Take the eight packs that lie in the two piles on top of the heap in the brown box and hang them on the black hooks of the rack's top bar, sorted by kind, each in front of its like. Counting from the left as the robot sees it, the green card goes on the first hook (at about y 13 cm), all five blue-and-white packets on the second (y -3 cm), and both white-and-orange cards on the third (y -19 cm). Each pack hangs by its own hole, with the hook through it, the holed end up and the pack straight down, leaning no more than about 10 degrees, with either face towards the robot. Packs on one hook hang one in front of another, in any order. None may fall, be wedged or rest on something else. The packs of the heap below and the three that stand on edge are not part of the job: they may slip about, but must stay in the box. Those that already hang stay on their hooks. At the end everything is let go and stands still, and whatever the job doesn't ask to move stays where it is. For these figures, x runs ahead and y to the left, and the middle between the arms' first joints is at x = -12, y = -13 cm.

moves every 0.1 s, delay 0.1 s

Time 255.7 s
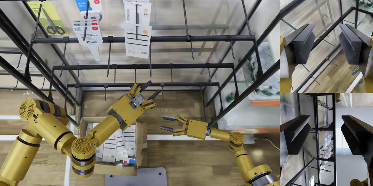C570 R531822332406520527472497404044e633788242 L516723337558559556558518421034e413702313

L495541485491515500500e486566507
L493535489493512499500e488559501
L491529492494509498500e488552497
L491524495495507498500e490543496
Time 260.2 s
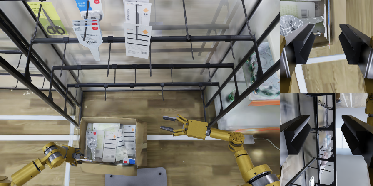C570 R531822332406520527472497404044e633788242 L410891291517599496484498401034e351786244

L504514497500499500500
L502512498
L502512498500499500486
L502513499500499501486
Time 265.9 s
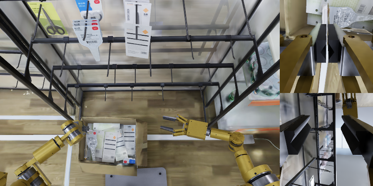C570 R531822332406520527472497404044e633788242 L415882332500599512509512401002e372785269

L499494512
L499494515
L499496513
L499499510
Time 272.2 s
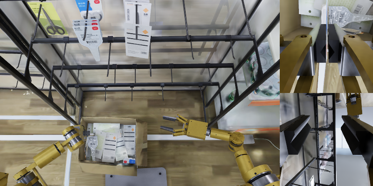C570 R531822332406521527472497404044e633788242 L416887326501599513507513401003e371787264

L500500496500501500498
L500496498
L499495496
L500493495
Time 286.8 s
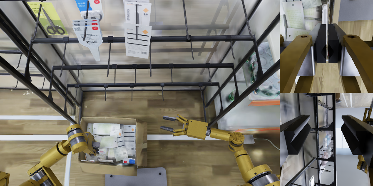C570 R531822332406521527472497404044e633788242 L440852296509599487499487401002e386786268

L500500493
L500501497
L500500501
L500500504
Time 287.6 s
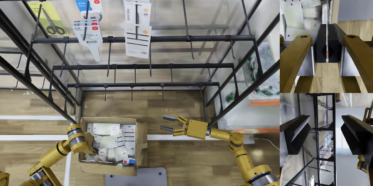C570 R531822332406521527472497404044e633788242 L440852297509599487499487401002e387785270

L499480519
L501465524
L501455522
L503471515
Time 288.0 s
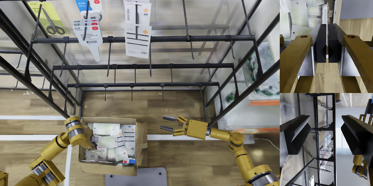C570 R531822332406521527472497404044e633788242 L439840304508599486499486401002e389782277

L503490507e500494510
Le497498504
hold
hold
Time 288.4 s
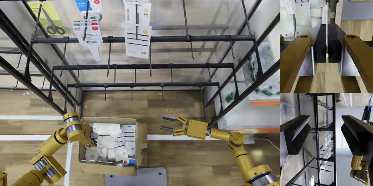C570 R531822332406521527472497404044e632788242 L440838306509599486499486401002e390780280

hold
R500501501e499500502
R498505505503500499500e495502502
R495510510506501498500e488504503
R490514514508502498500e481506504
R486518516510502498500e476507505
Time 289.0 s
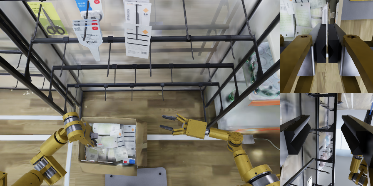C570 R530826335407521530471507405044e628789243 L440838306509599486499486401002e390780280

R481521517511502497500e471508507
R475522516512501496500e466508508
R469522513513500496500e463507509
R463522511513499496500e461505511
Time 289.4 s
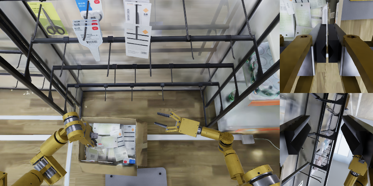C570 R521836342409522535471527408044e616792246 L440838306509599486499486401002e390780280

R457520506513498496500e459503511
R451516501513497496500e458501511
R447513496513495496500e459499511
R445509492512494497500e461497513
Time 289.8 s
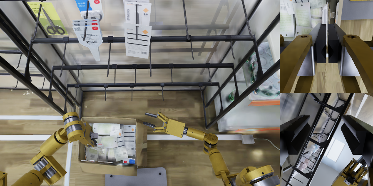C570 R503846342409522535479548415044e600793250 L440838306509599486499486401002e390780280

R446505490512494498500e463495512
R448501487511493498500e466494510
R453498486509494498500e471494509
R461497488508495499500e477494507
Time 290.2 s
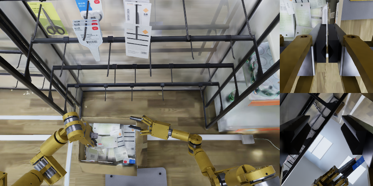C570 R480848337407521529491564424044e587791255 L440838306509599486499486401002e390780280

R470497489506495500500e483495506
R482497494503497500500e489497504
R493498498e496499501
R498499499
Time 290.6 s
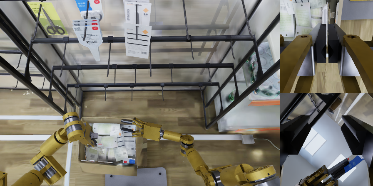C570 R474847335406521527494567426044e582790256 L440838306509599486499486401002e390780280

hold
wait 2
L501501506502500498499
L502502512505500496499
L501503514507500495499
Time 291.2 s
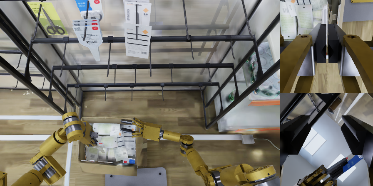C570 R474847334406521527494567426044e582790256 L441838310513599491498492400002e388781280

L500503514507499495499
L499502507504499498499
L500503507505500498499
L503503512507501496499
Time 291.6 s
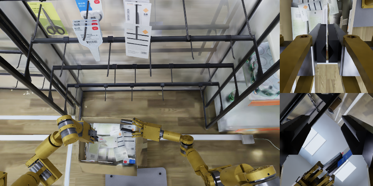C570 R474847334406521527494567426044e582790256 L442838314518598499498499400002e384782277

L502505512508500496499
L502505512508500497499
L503506509507501498499
L504506510508501498499
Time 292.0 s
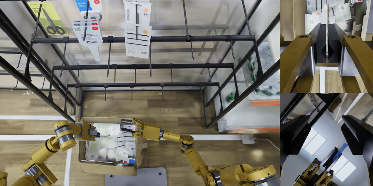C570 R474847334406521527494567426044e582790256 L444840320524596512498513401002e378785272

L505507510509501498499
L504507508508501498499
L504508506507502498499
L505508508508502499499
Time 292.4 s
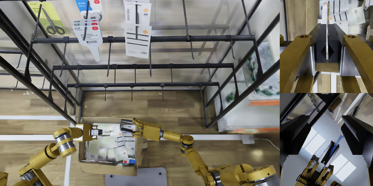C570 R474847334406521527494567426044e582790256 L447842324528593522497524403002e375787266

L506508508509501499499e496506480
L506508506508501499499e497506480
L506509504507501499499
L507508506508502499499
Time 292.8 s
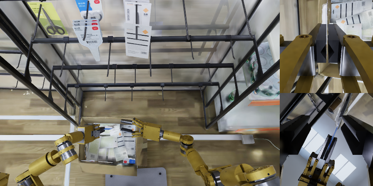C570 R474847334406521527494567426044e582790256 L450843329531589534496537407002e372788260

L506510507508502500499
L504509506507501500499
L505509506508501499499
L506509507509501499499
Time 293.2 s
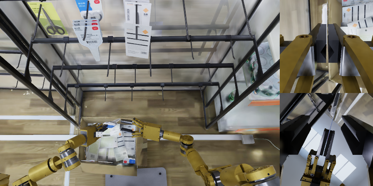C570 R474847334406521527494567426044e582790256 L454846333534583545495549413002e370789254

L505511506508501500499
L505509506507501499499
L508506503507502499499
L510504501508502500499
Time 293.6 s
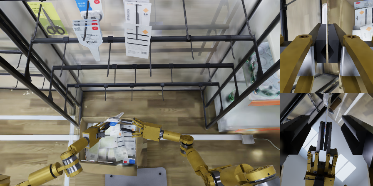C570 R474847334406521527494567426044e582790256 L457848337536576554495560420002e368790248

L513503500508501500499e506502482
L511503499505501499499
L515496490
L519486484501500500499
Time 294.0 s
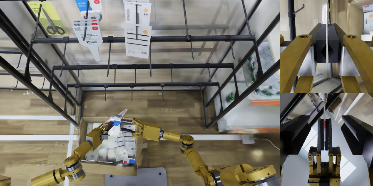C570 R474847334406521527494567426044e582790256 L461848336537571560494566425002e370791242

L524481481
L524481480
L524481480
L525480480
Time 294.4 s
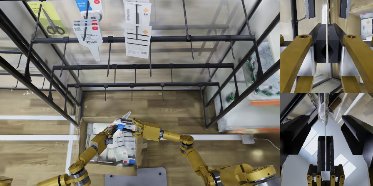C570 R474847334406521527494567426044e582790256 L470840328537571561494567426002e377791239

L516488488
L507496496
hold
hold
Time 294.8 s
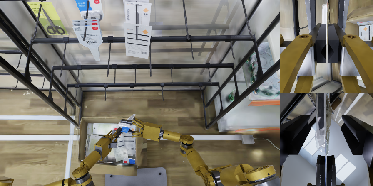C570 R474847334406521527494567426044e582790256 L474837325538570560494567426002e381791238

R500500500500500500460
R500500500500500500460
R500500500501500500468
R500500500500500500488
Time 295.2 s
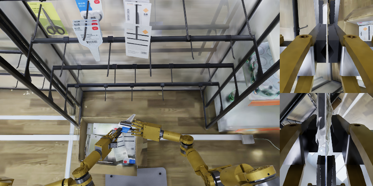C570 R474847335406521527494567426007e582790256 L474837325538570560494567426002e381791238

R500500500500500500493
R500500501500500500493
R500500500500500500493
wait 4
L499500500500500500534
L499500500500500500534
L498496496501500500540
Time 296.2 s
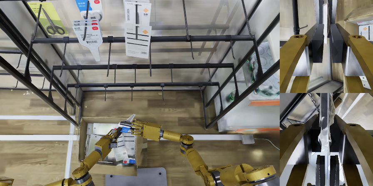C570 R474847335406521527494567426007e582790257 L474837325538570560494567426027e381791237

L496492492501500500533
L495491490500500500521
L496490490499500500509
L497494494
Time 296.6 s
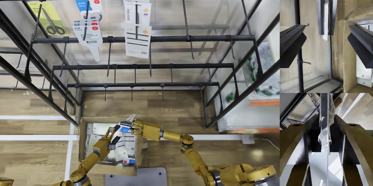C570 R474847335406521527494567426007e582790256 L472833322537570561495567426059e381791233

R500500500479505506493 L500497498492485486532
R500500500458509511493 L500499499484469473532
R500500500453510512493 L500501497481464469522
R500500501453510512493 L501502496481465468505
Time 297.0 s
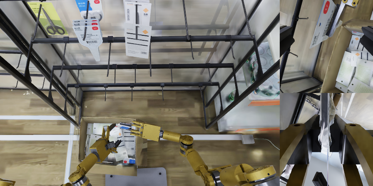C570 R474847334406520526478521405007e582790256 L472832322537570561542546422090e386790225

R500500500453510512493 L502502496481465468500e518493475
R500500500453510512494 L500503496480464469500e516493481
R500500500453511512494 L500501499482465469500
R500500500453511512493 L501501498482465468500
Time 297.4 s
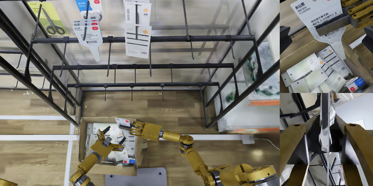C570 R473847334406520526467447422007e582790255 L472831322538569561588493453090e395787216

R495489491474505507493e507503487 L498492505489479483500e516497501
R490479481496500501493e511504474 L496480515497494498500e506508528
R488475474 L496469526502499503500
R489476474 L496469525502498502500
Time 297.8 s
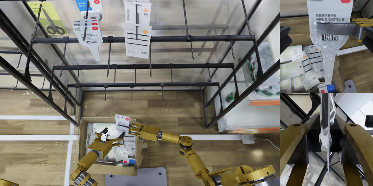C570 R470838329406520527467429438007e584790249 L469825327533572561594479473090e401786217

R494486484 L500480516e503505525
R498497494 L501492506e494505515
L498498502
hold
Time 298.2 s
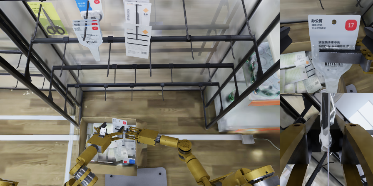C570 R468836325406520526468429437007e585791244 L469822330533571562594479474090e403787223

hold
hold
R493494495
R486489491499501499494
R487486488
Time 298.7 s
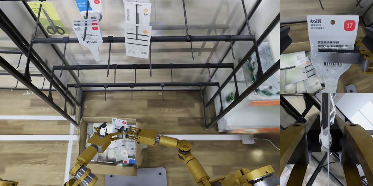C570 R466834324406521527466429438007e584790242 L469822330533571562594479474090e403787223

R490485486
R492486487
R493486487e508501492
R496492492e508501497
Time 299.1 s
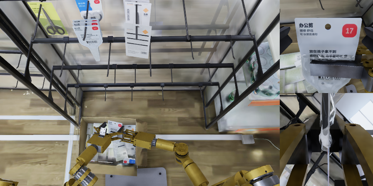C570 R462828319406521527466429439007e584790237 L469822330533571562594479474090e403787223

R499499495
hold
hold
hold
L501500500500500500480
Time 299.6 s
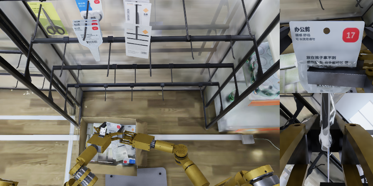C570 R462828318406521527466429438007e585790237 L469822330533571562594479474090e403787223

L500500500500500501480
L500500500500500500486
L501500501500500500488
L500501500500500501488
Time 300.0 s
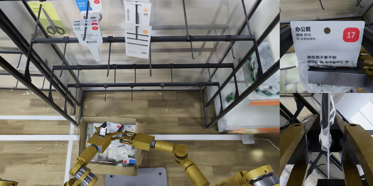C570 R462828318406521527466429438007e585790237 L469822330533571562594480474083e403787223

L500499500500500500488
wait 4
R500500500500500500539
R500500500500500500539
R500500500500500500531
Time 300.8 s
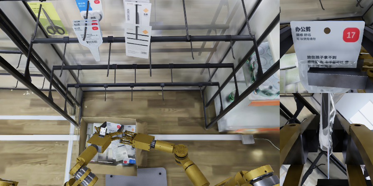C570 R462828318406521527466429438033e585790237 L469822330532571562594480474083e403787223

R500500500500500500512
hold
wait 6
L496499504
L491497508
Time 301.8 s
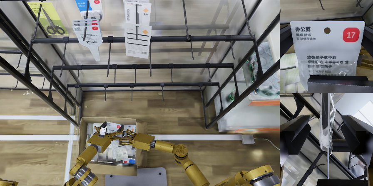C570 R462828318406521527466429438043e585790237 L469822330533571562594480474083e402788225

L489496510e481508523
L489496510e476509528
L487495513
L488495512
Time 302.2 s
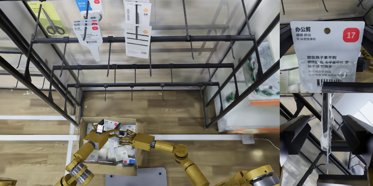C570 R462828318406521527466429438043e585790237 L464820334533571562594480474083e396790234

L489495511e482504521
L489495510e479504524
L479483519506501501490
L472472524510500501490
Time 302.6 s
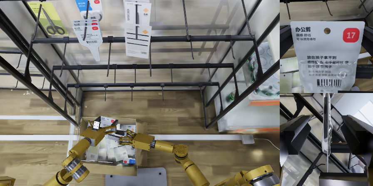C570 R462828318406521527466429438043e585790237 L460817339533570564594480473083e390791238

L476465518514499501490
L485461510518499501490
L490463504518499501490
L490464503518500501490
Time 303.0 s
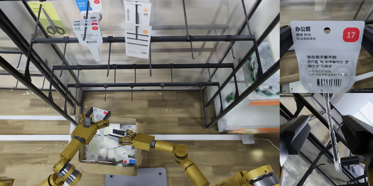C570 R462828318406521527466429438043e585790237 L452800346532551580595487470083e381791235

L491463503518500501490
L490464503518499502490
L495460503518498501490
L499459503518497501490
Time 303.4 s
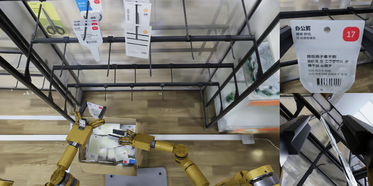C570 R462828318406521527466429438043e585790237 L449778349530523593595496470083e376790228

L508455503517495501490e520500488
L516452503516493501490e533501496
L524451502514492498490
L528449502513492498490
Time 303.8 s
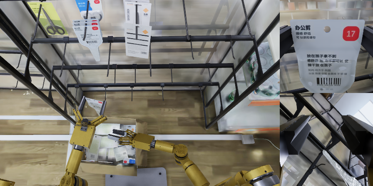C570 R462828318406521527466429438043e585790237 L454761350521504598598502479083e384790227

L529448502513492498490
L530447502513492497490e545495538
L528447503511492498490e546491543
L527442504510492499490
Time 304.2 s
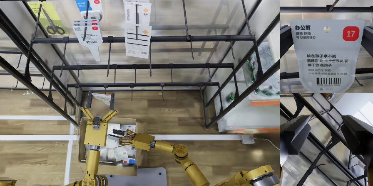C570 R462828318406521527466429438043e585790237 L465741351508486599600501492083e403787240

L520442507501494498490
L514442510494495498490e548457598
L509433511491497497490e543417644
L506423512490499499490
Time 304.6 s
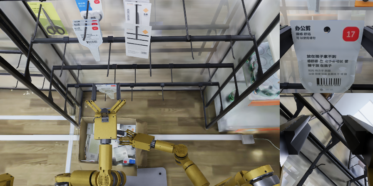C570 R462828318406521527466429438043e585790237 L470724355498496600600499502083e421769268

L500417511490499500490e526343616
L494410508491498501490e514337582
L491429503496498502490e505386544
L487431500499498501490e500414521
